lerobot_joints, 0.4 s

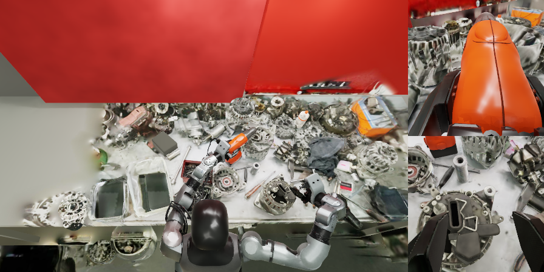R joints -131 -126 93 12 50 43 80, 233 -353 225, 68 35 -64, 45 -89 -1, 57. L joints -82 6 -24 38 -32 24 -14, 445 -117 168, 63 -77 -10, -77 -64 0, 50. Camera -81 43 1098, 52 -1 -85, 2 -100 2
{"right_j1.pos": -131.3, "right_j2.pos": -125.9, "right_j3.pos": 93.2, "right_j4.pos": 12.4, "right_j5.pos": 49.7, "right_j6.pos": 43.5, "right_j7.pos": 79.7, "right_grip.pos": 70, "left_j1.pos": -81.7, "left_j2.pos": 6.0, "left_j3.pos": -24.1, "left_j4.pos": 38.3, "left_j5.pos": -32.1, "left_j6.pos": 24.5, "left_j7.pos": -14.5, "left_grip.pos": 61}

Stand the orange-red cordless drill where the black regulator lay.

{"right_j1.pos": -131.3, "right_j2.pos": -125.9, "right_j3.pos": 93.2, "right_j4.pos": 12.4, "right_j5.pos": 49.7, "right_j6.pos": 43.5, "right_j7.pos": 79.7, "right_grip.pos": 71, "left_j1.pos": -88.2, "left_j2.pos": 6.4, "left_j3.pos": -21.5, "left_j4.pos": 39.7, "left_j5.pos": -33.2, "left_j6.pos": 29.8, "left_j7.pos": -15.0, "left_grip.pos": 9}
